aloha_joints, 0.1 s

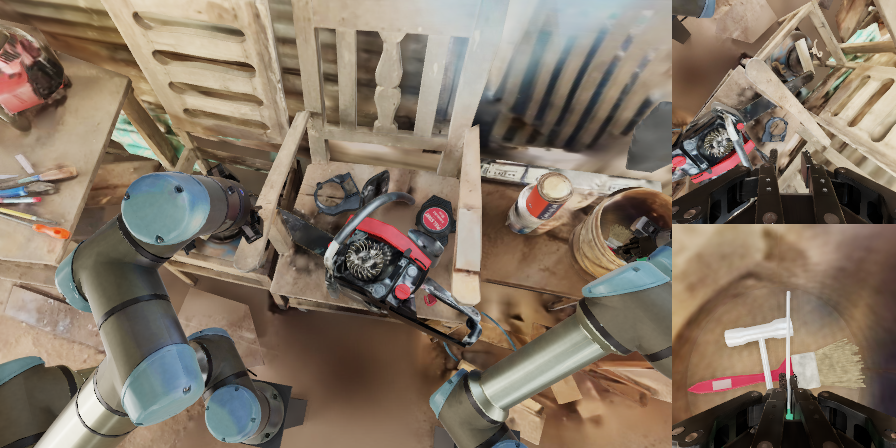R joints 43 -42 80 -127 -74 76, 638 -689 -41, 19 20 -96, 83 -55 6, 4. L joints 42 -120 83 -71 -67 8, 360 257 567, 47 7 -88, 68 60 42, 28. Camera 73 -1 1198, 39 14 -91, 18 -98 -8
[0.730, -2.092, 1.457, -1.236, -1.167, 0.143, 0.32, 0.742, -0.734, 1.390, -2.214, -1.297, 1.328, 0.05]

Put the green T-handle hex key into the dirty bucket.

[0.730, -2.092, 1.457, -1.236, -1.167, 0.143, 0.32, 0.743, -0.728, 1.394, -2.220, -1.298, 1.328, 0.00]
